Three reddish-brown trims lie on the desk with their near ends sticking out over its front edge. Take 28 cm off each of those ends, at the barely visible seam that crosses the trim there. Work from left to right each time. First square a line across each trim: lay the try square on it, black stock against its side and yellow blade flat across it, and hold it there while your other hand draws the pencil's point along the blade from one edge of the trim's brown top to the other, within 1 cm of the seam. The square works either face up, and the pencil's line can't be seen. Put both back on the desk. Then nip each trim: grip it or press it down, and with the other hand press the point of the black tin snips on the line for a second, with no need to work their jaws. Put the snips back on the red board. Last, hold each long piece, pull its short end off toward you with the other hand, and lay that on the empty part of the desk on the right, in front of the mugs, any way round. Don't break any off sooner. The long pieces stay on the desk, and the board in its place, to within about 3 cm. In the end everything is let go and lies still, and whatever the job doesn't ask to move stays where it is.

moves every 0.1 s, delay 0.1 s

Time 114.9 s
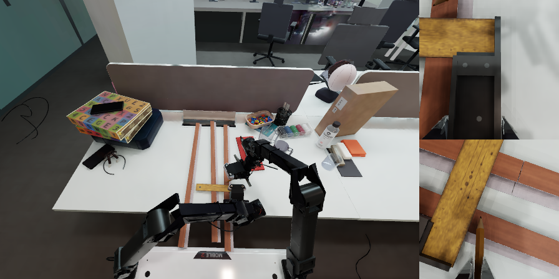C549 R534692354453588492470492595006 L532699327506581558600498492038

L497498503
L498498503
L500497503
L500498504
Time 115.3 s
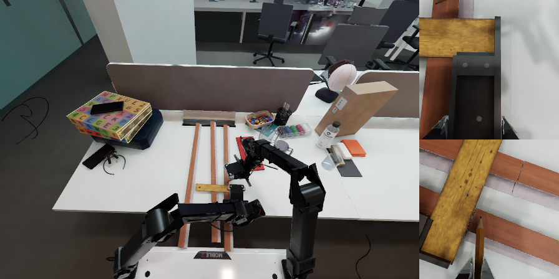C549 R534692354453588492470492595006 L532699327506581558600498492038

L500498504
L500497503
L500498503
L500498503
L500498503
L500498502
L499498502
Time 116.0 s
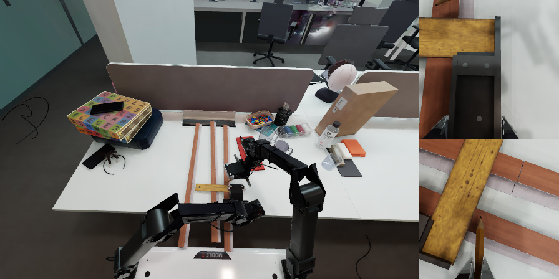C549 R534692354453588492470492595006 L532699327506581558600498492038

L499498502
L499498501
L499498501
hold
hold
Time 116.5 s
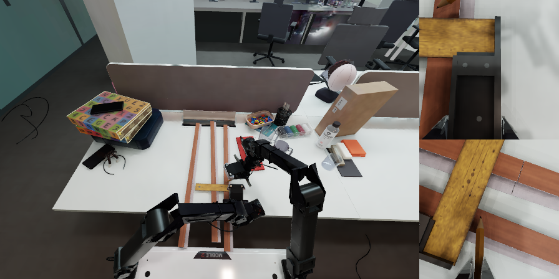C549 R534692354453588492470492595006 L531699328506580559600498493038

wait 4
R498501499 L500502500
R496502499 L500503499499500501490
R494502500 L500504499498500501490
R494503499 L500505499
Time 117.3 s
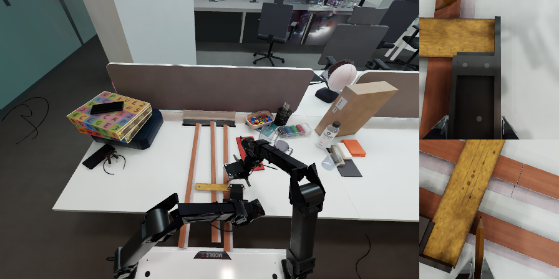C549 R533692354452588492469492595006 L531698328506580559600498493038

R496502500 L501505499
R499501501 L501505499
L501505499
L501505499
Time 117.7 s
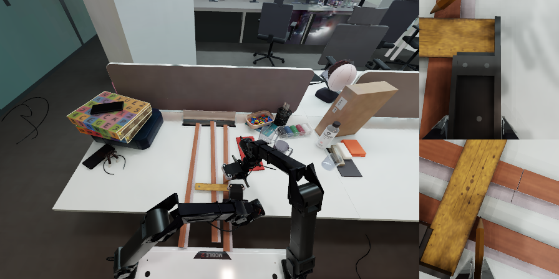C549 R532693354452588492469492595006 L531699328505580559600499493038

L501504499
L501502499
L501501499
L501501499
